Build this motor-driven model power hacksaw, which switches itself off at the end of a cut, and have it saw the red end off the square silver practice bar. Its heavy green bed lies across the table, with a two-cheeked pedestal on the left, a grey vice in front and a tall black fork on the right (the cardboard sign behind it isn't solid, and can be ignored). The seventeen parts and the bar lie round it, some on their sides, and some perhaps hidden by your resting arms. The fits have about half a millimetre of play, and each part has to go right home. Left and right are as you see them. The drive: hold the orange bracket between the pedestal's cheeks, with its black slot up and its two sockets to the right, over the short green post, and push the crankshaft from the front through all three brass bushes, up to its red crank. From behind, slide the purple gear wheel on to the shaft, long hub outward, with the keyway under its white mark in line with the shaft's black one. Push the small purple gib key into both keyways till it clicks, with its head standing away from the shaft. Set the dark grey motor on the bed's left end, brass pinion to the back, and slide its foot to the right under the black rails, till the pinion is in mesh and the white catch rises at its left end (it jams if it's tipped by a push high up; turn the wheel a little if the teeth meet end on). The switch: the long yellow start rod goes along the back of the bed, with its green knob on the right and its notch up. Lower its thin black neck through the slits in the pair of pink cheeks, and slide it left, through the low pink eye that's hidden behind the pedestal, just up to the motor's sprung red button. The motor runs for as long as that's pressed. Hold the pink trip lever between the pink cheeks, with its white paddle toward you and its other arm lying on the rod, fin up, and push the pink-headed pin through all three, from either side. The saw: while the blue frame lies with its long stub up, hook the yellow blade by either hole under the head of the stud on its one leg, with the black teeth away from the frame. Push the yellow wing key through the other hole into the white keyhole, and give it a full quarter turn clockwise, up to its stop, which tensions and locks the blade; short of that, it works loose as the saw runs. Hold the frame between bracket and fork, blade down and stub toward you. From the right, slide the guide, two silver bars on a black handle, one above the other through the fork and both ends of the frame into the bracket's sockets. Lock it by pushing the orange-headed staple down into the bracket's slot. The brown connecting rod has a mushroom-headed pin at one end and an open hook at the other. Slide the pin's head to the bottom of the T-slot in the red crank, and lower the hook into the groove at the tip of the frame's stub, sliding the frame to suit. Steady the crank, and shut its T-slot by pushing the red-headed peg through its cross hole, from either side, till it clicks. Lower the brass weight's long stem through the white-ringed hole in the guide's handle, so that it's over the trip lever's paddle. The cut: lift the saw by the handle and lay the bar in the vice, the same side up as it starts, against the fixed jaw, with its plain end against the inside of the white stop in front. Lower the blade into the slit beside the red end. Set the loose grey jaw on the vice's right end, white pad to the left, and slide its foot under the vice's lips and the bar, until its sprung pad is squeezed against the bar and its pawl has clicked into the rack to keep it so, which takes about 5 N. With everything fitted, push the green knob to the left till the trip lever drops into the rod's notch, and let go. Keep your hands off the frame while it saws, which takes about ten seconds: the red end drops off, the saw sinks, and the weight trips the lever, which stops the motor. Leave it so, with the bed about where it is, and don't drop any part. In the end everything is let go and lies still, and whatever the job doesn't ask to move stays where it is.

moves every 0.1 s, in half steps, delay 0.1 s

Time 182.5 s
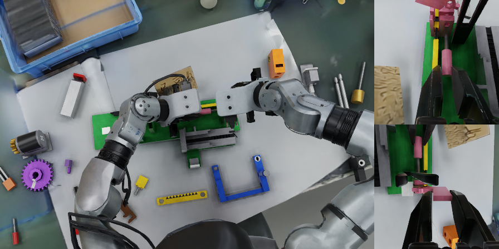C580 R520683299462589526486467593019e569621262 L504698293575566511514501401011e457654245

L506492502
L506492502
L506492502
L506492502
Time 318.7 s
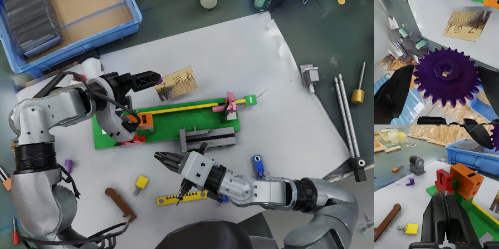C580 R479672265410519539541506591000e566669243 L475661300559567544426567497076e445631241

R477516487504502495500e474510509 L482518505498496514490
R469518485503502497500 L476524505497496518490
R469522485503502497500 L476524505497496518490
R471524485504502495500 L474524505497496518490
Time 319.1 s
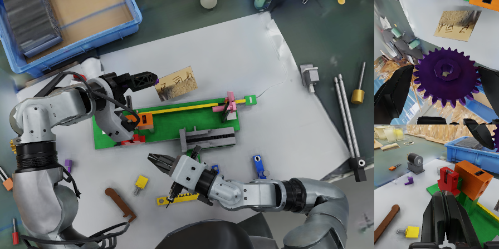C580 R475675265411520542544504590000e562671244 L473665301555571544423563494076e445631242

R471522485506502495500 L474524503494496519490
R479514486 L480518503496498515490
R483512493 L480520503498498514490
R482508499502498499500 L477526502498498514490
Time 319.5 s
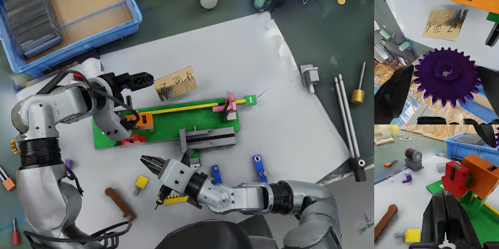C580 R472679264413522545546501589000e557674243 L470668302549576543418557492076e446631243

R479506500 L477530502498496514490
R480506498504498501500 L475534501496496515490
R484506499 L479530500496496513490
R482504497 L479526502498496514490
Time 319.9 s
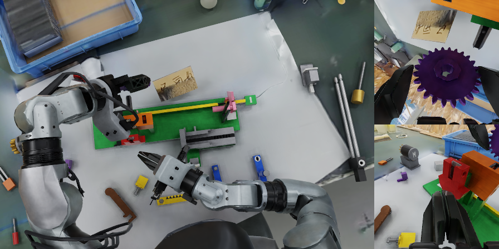C580 R469681267414523546548500588000e555674244 L468672302544579543416553490076e446632243

R482502497 L479524500498496514490
R483500495 L479522500498498514490
R486498492 L481522501497498510490
R491494489 L484522499498498508490
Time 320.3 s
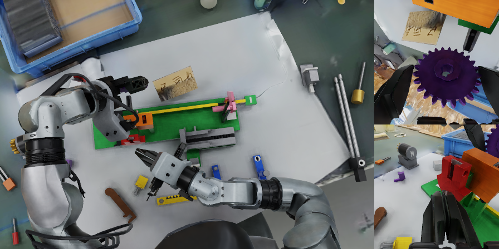C580 R468683268415523547548499588000e554674244 L466676302540581543414549489076e447633243

R491492487 L485520500498498508490
R491492487 L487518501500500508490
R491492487 L487516501500500508490
R491492487 L488516499500500508490
